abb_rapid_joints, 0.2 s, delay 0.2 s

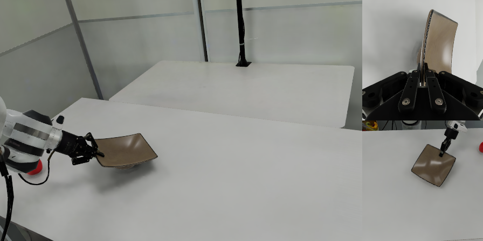R joints 13 4 25 -132 -65 136 24, 512 267 91, 59 -30 -75, 67 -34 66, 8. Camera 49 -609 744, 62 58 -52, 59 -79 -18
MoveAbsJ [13.1,4.0,25.4,-132.0,-65.2,136.1,24.3], vmax, fine, tool0;
g_MoveTo 8.0;

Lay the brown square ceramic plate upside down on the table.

MoveAbsJ [12.4,1.1,25.2,-130.3,-55.1,134.8,15.5], vmax, fine, tool0;
g_MoveTo 0.5;
